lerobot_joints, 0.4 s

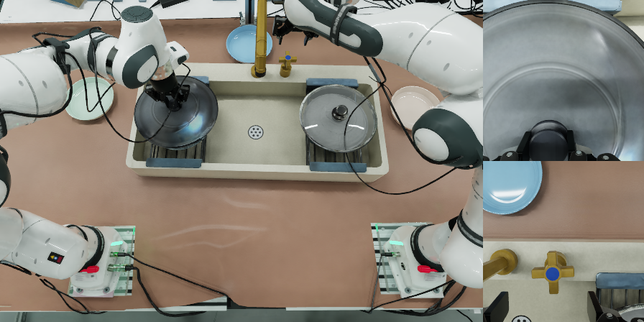R joints 38 34 -8 -70 5 109 32, 627 -127 273, 6 4 -100, -4 -100 -4, 79. L joints -21 3 -8 -126 -3 125 -25, 450 267 195, -5 -1 -100, -4 -100 1, 38. Camera -38 30 1035, 32 1 -95, 0 -100 -2
{"right_j1.pos": 37.5, "right_j2.pos": 34.0, "right_j3.pos": -7.9, "right_j4.pos": -70.5, "right_j5.pos": 4.8, "right_j6.pos": 108.5, "right_j7.pos": 32.2, "right_grip.pos": 88, "left_j1.pos": -20.7, "left_j2.pos": 2.9, "left_j3.pos": -7.9, "left_j4.pos": -126.1, "left_j5.pos": -2.9, "left_j6.pos": 125.1, "left_j7.pos": -24.7, "left_grip.pos": 43}

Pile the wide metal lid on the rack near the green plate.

{"right_j1.pos": 37.6, "right_j2.pos": 34.0, "right_j3.pos": -7.9, "right_j4.pos": -70.4, "right_j5.pos": 4.8, "right_j6.pos": 108.5, "right_j7.pos": 32.2, "right_grip.pos": 88, "left_j1.pos": -20.9, "left_j2.pos": 2.8, "left_j3.pos": -8.1, "left_j4.pos": -127.7, "left_j5.pos": -1.6, "left_j6.pos": 127.6, "left_j7.pos": -26.0, "left_grip.pos": 0}
